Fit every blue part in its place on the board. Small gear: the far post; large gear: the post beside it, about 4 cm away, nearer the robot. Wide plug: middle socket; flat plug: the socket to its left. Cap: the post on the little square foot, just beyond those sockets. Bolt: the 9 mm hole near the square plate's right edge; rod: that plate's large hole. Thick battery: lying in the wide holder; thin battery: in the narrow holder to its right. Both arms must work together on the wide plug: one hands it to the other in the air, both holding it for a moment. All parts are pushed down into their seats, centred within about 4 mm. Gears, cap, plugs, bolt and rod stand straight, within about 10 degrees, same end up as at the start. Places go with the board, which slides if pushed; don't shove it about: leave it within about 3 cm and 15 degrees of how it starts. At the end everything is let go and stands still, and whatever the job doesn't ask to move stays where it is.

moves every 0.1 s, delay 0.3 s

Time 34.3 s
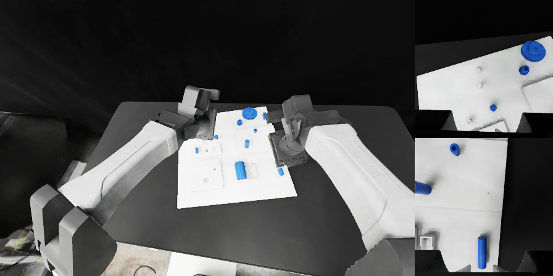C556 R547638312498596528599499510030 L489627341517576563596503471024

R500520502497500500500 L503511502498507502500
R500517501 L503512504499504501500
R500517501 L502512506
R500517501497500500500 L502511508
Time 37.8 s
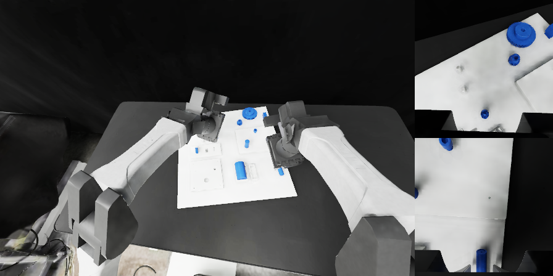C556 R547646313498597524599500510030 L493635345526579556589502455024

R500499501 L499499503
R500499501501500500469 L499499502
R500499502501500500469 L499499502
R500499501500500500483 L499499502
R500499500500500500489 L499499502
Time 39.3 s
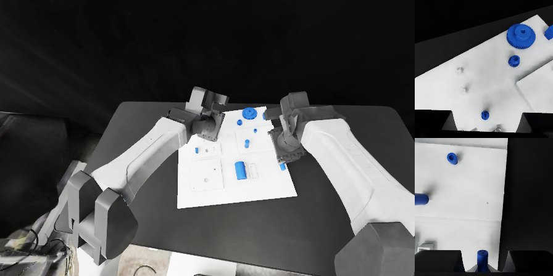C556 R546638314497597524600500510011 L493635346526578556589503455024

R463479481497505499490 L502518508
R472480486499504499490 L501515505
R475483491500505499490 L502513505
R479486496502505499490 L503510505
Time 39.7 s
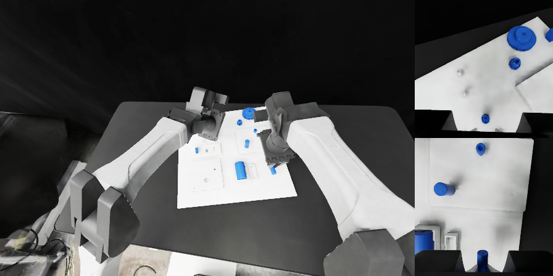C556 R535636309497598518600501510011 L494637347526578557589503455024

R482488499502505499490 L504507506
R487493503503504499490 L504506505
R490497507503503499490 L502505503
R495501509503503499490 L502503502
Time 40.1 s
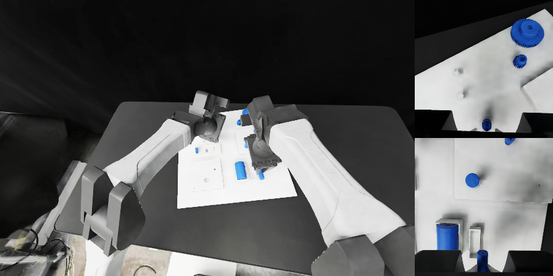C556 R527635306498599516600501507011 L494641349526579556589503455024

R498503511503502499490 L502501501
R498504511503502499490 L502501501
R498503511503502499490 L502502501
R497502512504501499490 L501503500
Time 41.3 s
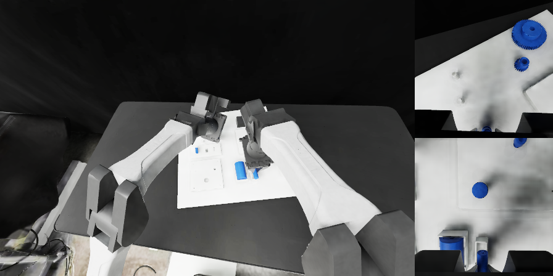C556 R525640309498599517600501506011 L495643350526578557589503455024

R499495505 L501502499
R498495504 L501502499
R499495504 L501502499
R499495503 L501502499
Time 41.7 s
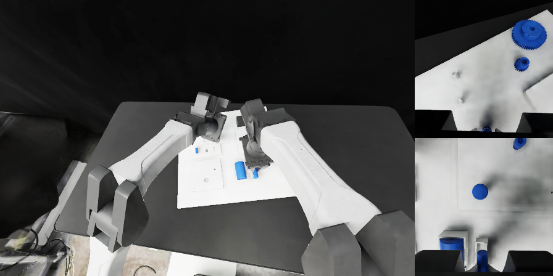C556 R525640309498598517600501506011 L495643350526578557589503455024

R499495503 L501501499
R499495503 L501502499
R499495503 L501502499
R499495503 L501502499
R498495503 L501502499
R498495502 L501502499
R498495502 L501502499
R498495502
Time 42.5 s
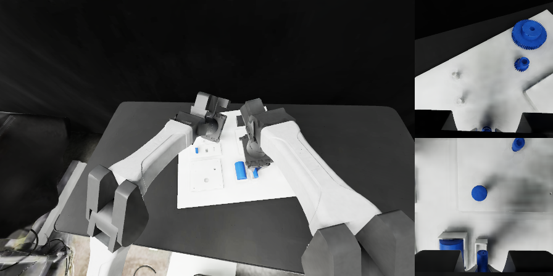C556 R525640310499598518600500505011 L495643350526578557589503455024

R498495502
R498495502
R498495502
R498495502
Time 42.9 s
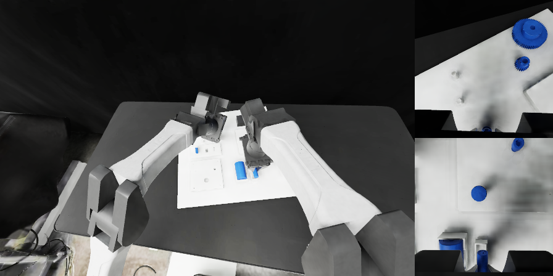C556 R525640310499598518600500505011 L495644350526578557589503455024

R499495502
R499495502
R499495502
R499498502
R498501501500500500490
R498504501
R498505500
R498508500498500501490
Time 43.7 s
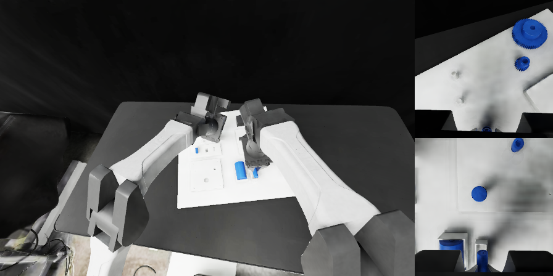C556 R525640310499598519600500505011 L495644350526578557589503455024

R498510499
R498510498
R499512498497500500490
R499513498496500500490
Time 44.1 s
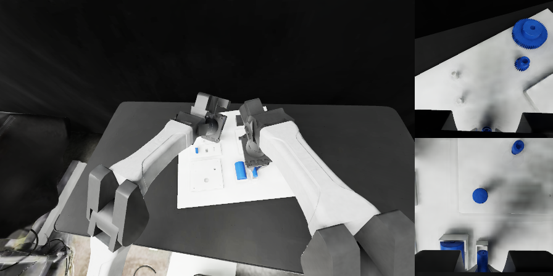C556 R524640310499598519600500505011 L495644350526578557589503455024

R499513497496500500490
R499514497496500500490
R499512497497500500490
R499509497497500500490
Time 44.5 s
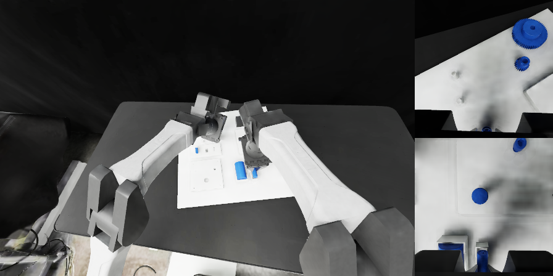C556 R524643310500599517600500505011 L495644350526578557589503455024

R499512497496500500490
R500515496496500500490
R500514496496500500490
R500500500500500500490
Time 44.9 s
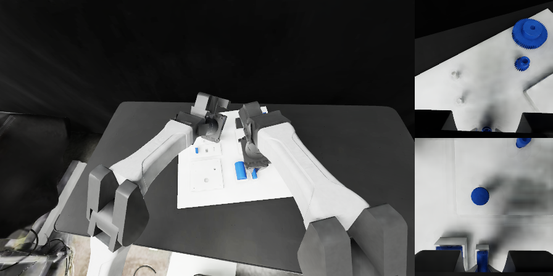C556 R524644310499599516600500505011 L495644350526578557589503455024

hold
R500500500
R500499499
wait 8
R500500500502500500490
R500500501503500500490
R500501502504500500490
R500501503505500500490
R500501503505500500490
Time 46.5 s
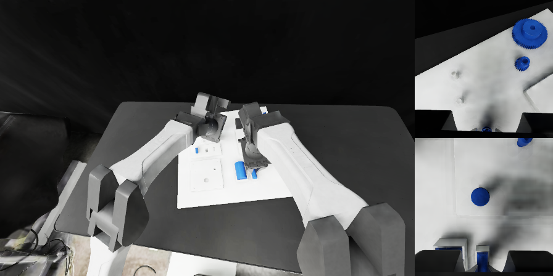C556 R524644310499599517600500505011 L495644350526578557589503455024

R500501504506500500490
R500501503505500500490
R500501503504500500490
R500501503503500499490
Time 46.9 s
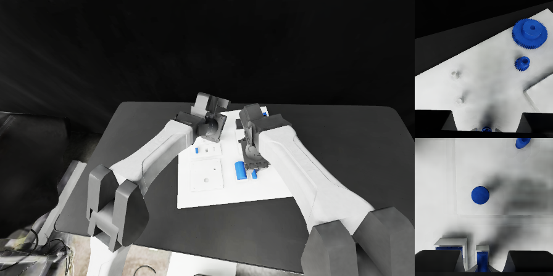C556 R524644310499598520600500504011 L495644350526578557589503455024

R500501503
R500501503
R500501503
R500500500500500500490
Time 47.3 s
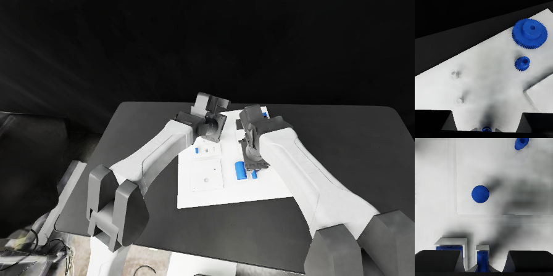C556 R524644310499598522600500505011 L495644350526578557589503455024

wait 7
R500500500500500500514 L499500500500499500476
R500500500500500500513 L499500500500499500476
R500500500500500500513 L500500500500500500488
R498500500 L500500500500500500489
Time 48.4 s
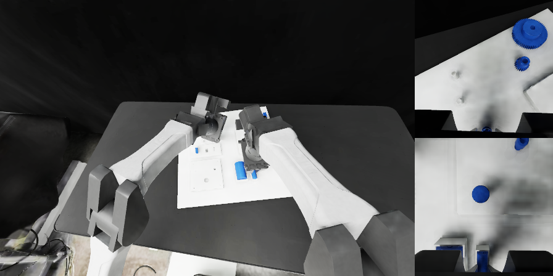C556 R524644310499598522600500505012 L495644350526578557589503455013

R498500499 L500500500500500500489
R498500499 L500500500500500500489
R498500499
R498485499
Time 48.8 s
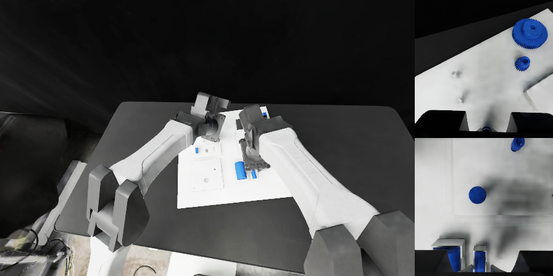C556 R525644310501597522600498504024 L495644350526578557589503455011

R498470499
R498457500
R501457514506499502500
R505466522509499502500
R507482515506499501500
R510490523509498501500 L499486499
R513496534513498501500 L498473499
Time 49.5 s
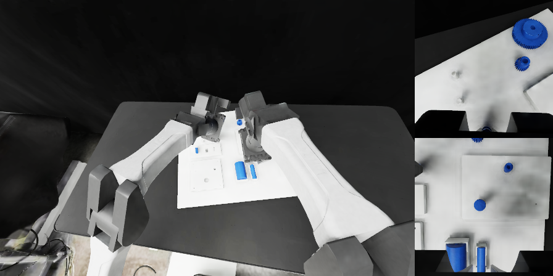C556 R524632315500596529600499504024 L495644350526578557589503455011

R514497543517497502500 L498463499
R514499549520497502500 L490461494503498498490
R513502551520497502500 L480466486505497497490
R511503547519496502500 L472473479505496498490
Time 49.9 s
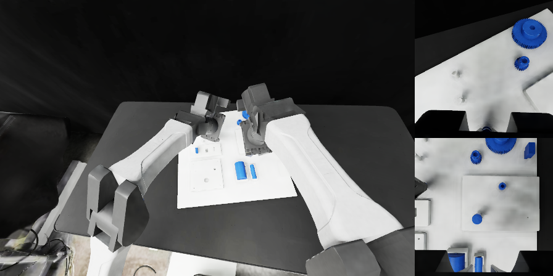C556 R526630323499592539600500504024 L495640350526578557589503455011

R510508548518496502500 L469471484509495495490
R509516544515496501500 L473468495515495493490
R508521539512497501500 L477469499517495492490
R506521526507497500500 L487470505515496493490
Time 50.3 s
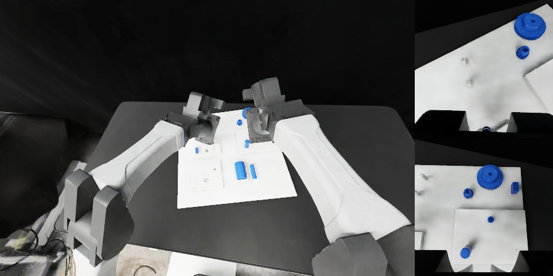C556 R529628336496582557600501506024 L487639343524580556591503458011

R504523519503498500500 L498476513513498494490
R503522515 L504481516511499495490
R503522514 L504486514508499496490
R504520513 L502493509505499497490
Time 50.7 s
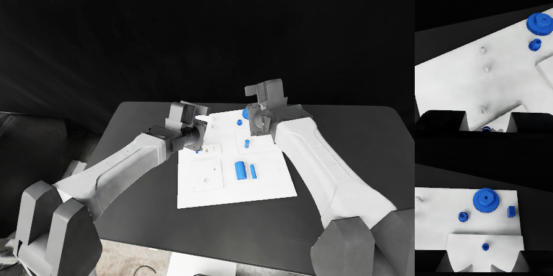C556 R531632345495576565600501507024 L480637341524573563592503462011

R504514513502498500500 L501498506503499498490
R504509513503499500500 L501501505
R504507514503499500500 L501505504
R505511513 L500508504
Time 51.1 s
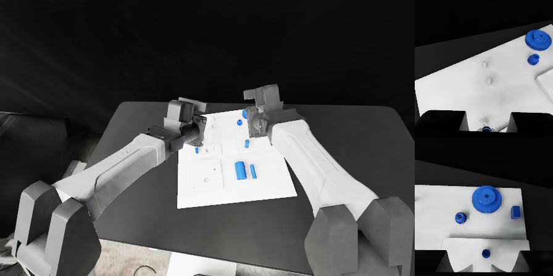C556 R530638347495577564600501507024 L482634345526568568592503462011

R505514511 L500509504501499499490
R505512508 L499507503
R506508506 L499503502
R506504506 L499503501
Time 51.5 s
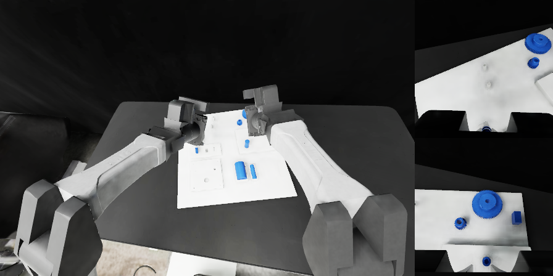C556 R530639350495575566600501507024 L482635346526567569592503462011

R506503506 L498504500
R506503506 L498504499
R505503506 L498505498
R505503506 L497505498
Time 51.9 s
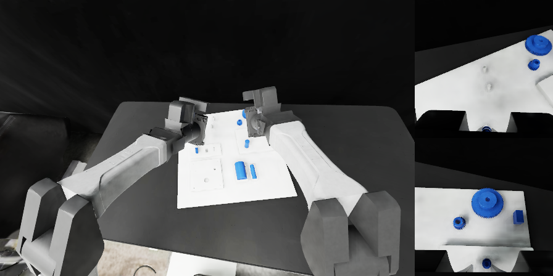C556 R530640350495576565600501507024 L483635347527566570592503462011

R505503506 L498505498
R505504506 L498505498
R505504506 L497505498
R505504506 L497505498
R505504506 L497505498
R505504506 L498505498
R505504506 L497505498
R505504504 L498504498
R504504502 L498503499
R501502500 L498503499
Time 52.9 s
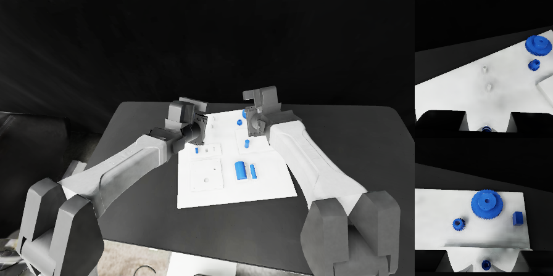C556 R531640351495575566600501507024 L483635347527566570593502462011

L499503499
L498503499
L499503499
L499503499
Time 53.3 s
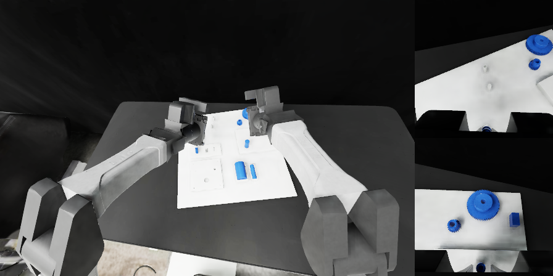C556 R532641351494575566600501508024 L482635346527566570593502463011

L499503499
L499503499
L499503499
L499503499
L498505498498499501490
L497507498
L497508499
L496509498497499502490
L496510498497499503490
L497508498498499502490
L497508498498499502490
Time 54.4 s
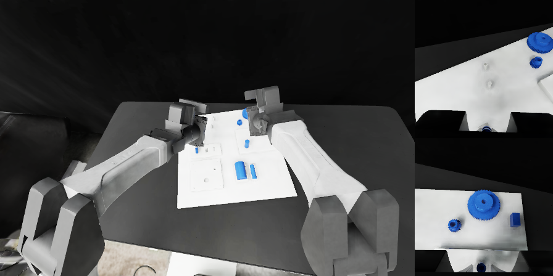C556 R532641351494575566600501508024 L482637346526567569593502463011

L498508498498500502490
L498507498498500502490
L498509497497500502490
L500500500500500500490
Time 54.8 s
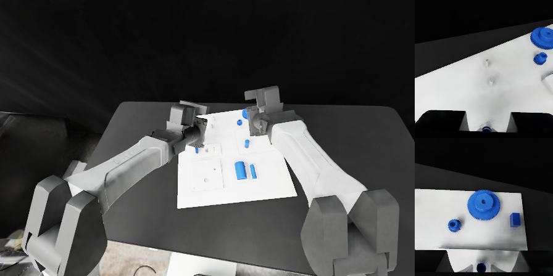C556 R532641351494575566600501508024 L481639346525568569593503463011

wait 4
L500502501
L500504502
L501505502
L501505502
L500505502
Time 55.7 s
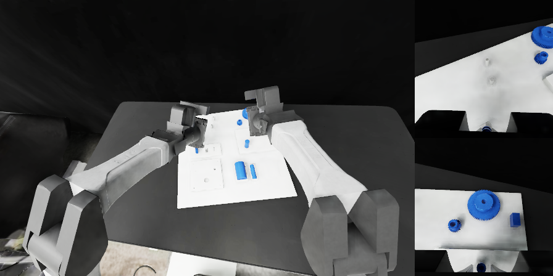C556 R532641351494575566600501508024 L482640346525568569593503463011

L500502502
L500503501
L500503501
L500504501
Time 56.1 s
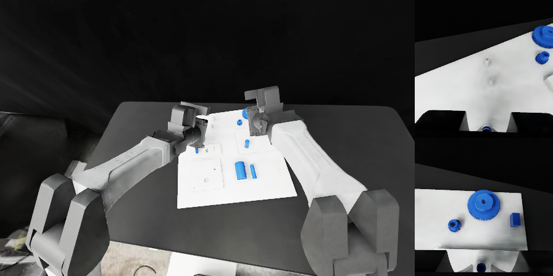C556 R532641351494575566600501508024 L482641347525568569593503464011

L500504501
L500505501499500501490
L500506501497500501490
L500506501496500502490
L500507501495500502490
L500507500494500503490
L500507500494500503490
L500508500494500503490
L500508500495500502490
L500508500496500502490
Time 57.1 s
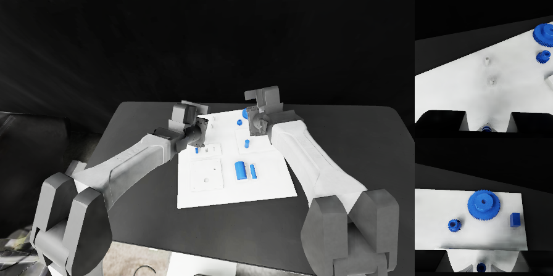C556 R532641351494575566600501508024 L482641347524571566593503463011

L500508500497500502490
L500508500497500501490
L500508500
L500508500
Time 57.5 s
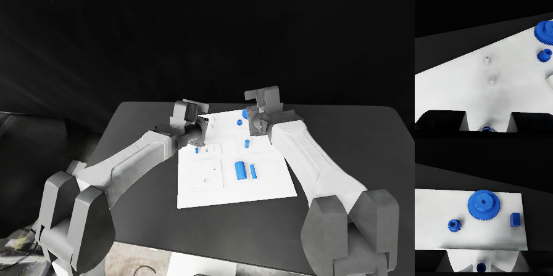C556 R532641351494575566600501508024 L482641347523573564593503463011

L500500500500500500490
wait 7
R500500501500500500475 L500501500500500500514
R500500500500500500475 L500501500500500500513
R500500500500500500488 L500500500500500500512
R501500500500500500490
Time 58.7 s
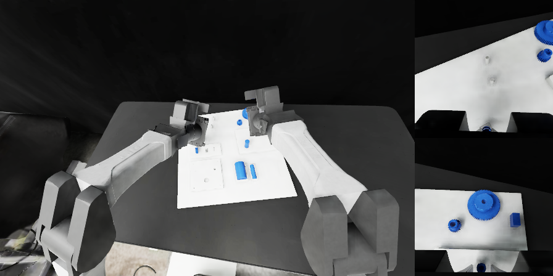C556 R532641351494575566600501508012 L482641347523573564593503463011

R501500500500500500490
R501500500500500500490
hold
hold
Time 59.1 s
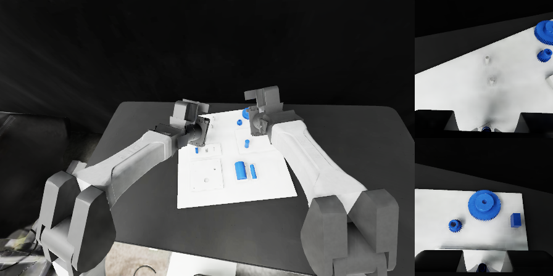C556 R532641351494575566600501508010 L482641347523573564593503463022

R500482500 L499480499
R500463500 L499460499
R494453493500498500490 L490450491501506499500
R488450486500497500490 L483441487504513497500
R480468470496495499490 L477445480505517496500
R472478458494492498490 L475451476506519496500
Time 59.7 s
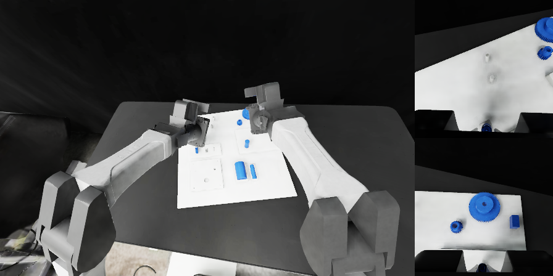C556 R531634353494574567600501508010 L481639346523575563593503463022

R465480453495491498490 L480460474506521496500
R474480463497493499490 L492471479504518497500
R476481466498493499490 L494473480504518497500
R478482467498493499490 L492472479505519496500
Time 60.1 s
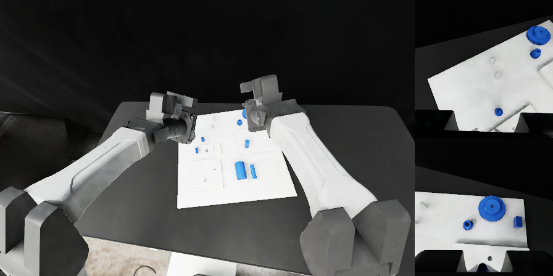C556 R525631345491577563599500514010 L471628341533572561588500453022

R477485461497493499490 L488469473505521496500
R482483469499494499490 L490468478505517496500
R476481467499493500490 L488466480507517496505
R474481465499493500490 L489468477506518496505
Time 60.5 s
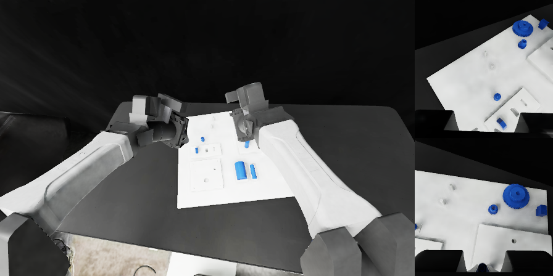C556 R517631336487580559598500521010 L467626336544570556580498440022

R473483461498492499490 L487470471505521496500
R479483468499494500490 L493473475504517497500
R479484467499494500490 L490473475505518497500
R479486464498494499490 L489473472505519496500
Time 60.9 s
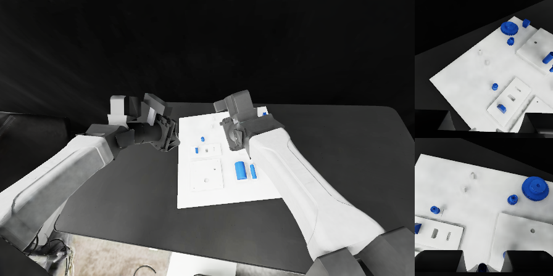C556 R508630328483582555596500529010 L461621332554567552571497430027

R476487459497493499490 L486471469505521496500
R482486468498495499490 L491473474505517496500
R484491474498496500490 L489469472506518496500
R489496481499498500490 L489466473507520496500
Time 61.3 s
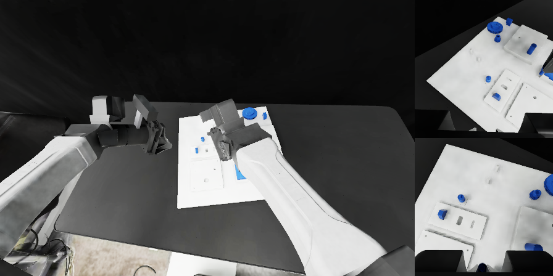C556 R500630319480583552593500536010 L455618328562564545561496421027

R492500483499499500490 L488462473508520495500
R495498486 L494463480508516496500
R495497494 L495468481507514496505
R495498500503501502491 L498472481506514497505
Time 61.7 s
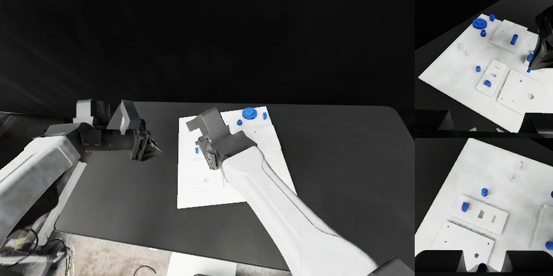C556 R494631314478584549591500541010 L449615321570562536549495413027

R497500503503501502490 L499473482506513497500
R498503502 L499476485505512497500
R498506501 L497481488504509497500
R499509500 L497483489503509497500
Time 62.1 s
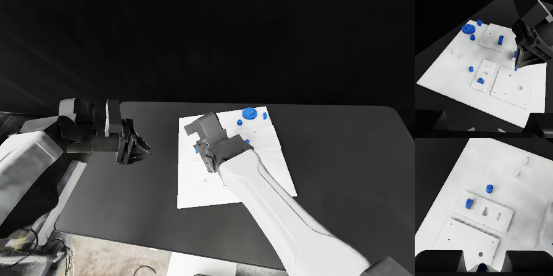C556 R492632314477584550591500543010 L446610317575559530539497408031

R499512499 L498485490503508497500
R499513499 L499485490503508497500
R499512499 L500485491503507497500
R500508498 L502486494503505497500
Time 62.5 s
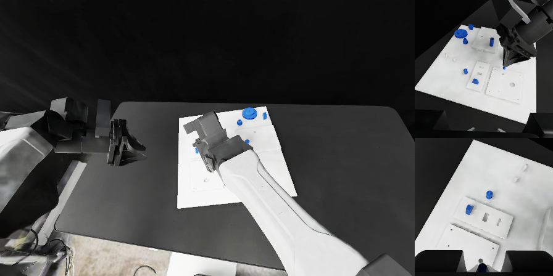C556 R492633316476582551591500543010 L444608315578557526533498406031

R500505498 L503487496503504498500
R500502497 L503487498503503498500
R500502497 L503488499503502498500
R500502497 L503487501503502498500
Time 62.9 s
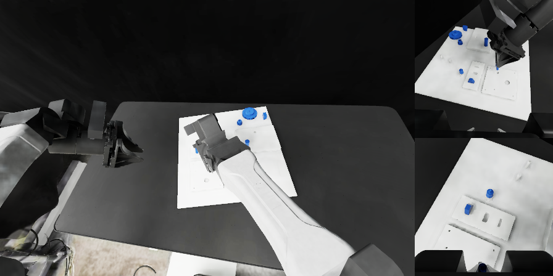C556 R491635316476583551591500543010 L443607313579557523529498404031

R500502497 L503488501503501498500
R500502497 L503488501503501498500
R500502497 L503488501503501499500
R500502497 L503488501504501499500
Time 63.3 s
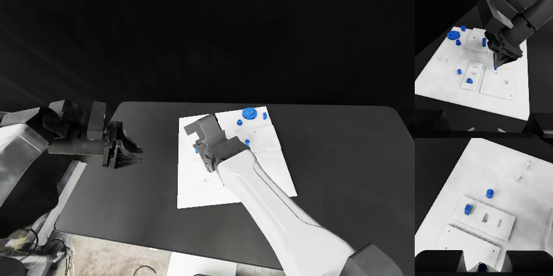C556 R491635316476583551591500543010 L443607312580556522528497404031

R501502497 L503488501503501499500
R501502497 L503488501503501499500
R501502497 L503488501503501499500
R501502497 L503488501503501499500
R501502497 L503488501504501499500
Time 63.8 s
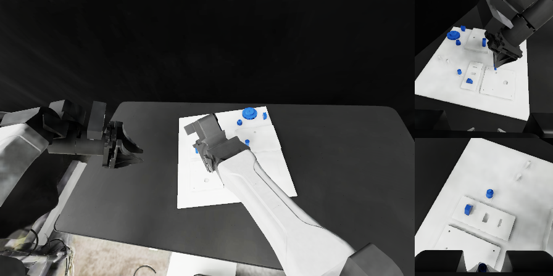C556 R491635316476583551591500542010 L443607312580556522528497404031

R501502497 L502489501503501499500
R500501498 L502491500503501499500
L502491499
R500498500 L502492499
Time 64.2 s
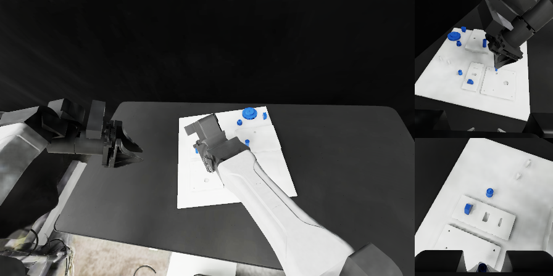C556 R492636316476583550591501542010 L443606313580556522528498404031

R500498500 L502493499
R500498500 L502493499
R500498500 L502493499
R500498500 L502493499
R500498500 L502493499
R500498500 L502493499
R500498500 L502493499
R500501499 L501493499
R500504499499500500491 L501494499
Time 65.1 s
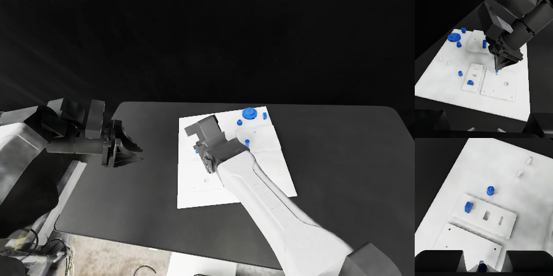C556 R491636315476583550591501542010 L443606313580556522528499404031

R500505498 L500494499
R500505499498500499491 L500494500
R500508498 L500494500
R500508498 L501494500
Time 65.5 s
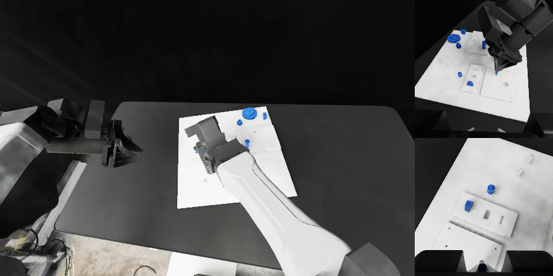C556 R491637315476584550591501542010 L443605313580555522527499404031

R501511498497500499491 L500495500
R501514498496500499491 L500495499
R501514498496500499491 L500495499
R502516498496500498491 L500495499
R502515498496500498490 L500495499
R502512499497500498491 L500495499
R500500500500500500491 L501495499
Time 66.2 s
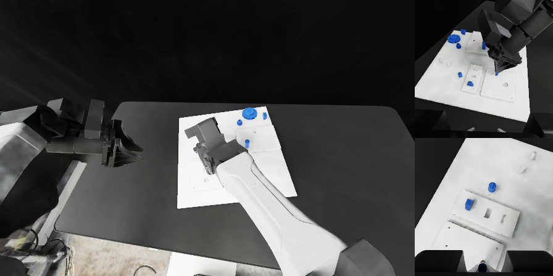C556 R491639315477585548591501542010 L443605313580555522527499404031

L501495499
L500495499
L500495500
L500495499
R500502500 L500495499
R500502500 L500495499
R500502500 L500495499
R500502500 L500495499
R500509500 L500495499
R500510501 L500495500
R500511501 L500495500
